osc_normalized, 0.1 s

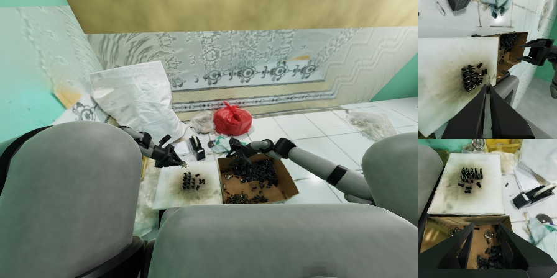R 435 -46 194, -3 75 -66, 100 6 2, 45. L 401 183 229, 5 -72 -70, 3 -70 72, 7. Base. Camera 65 59 732, 69 -1 -72, -1 -100 0

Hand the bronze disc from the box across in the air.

[0.026, -0.076, -0.139, -0.083, 0.004, -0.015, 0.00, -0.008, 0.126, -0.054, 0.072, -0.005, 0.006, 1.00, 0.000, 0.000, 0.000]
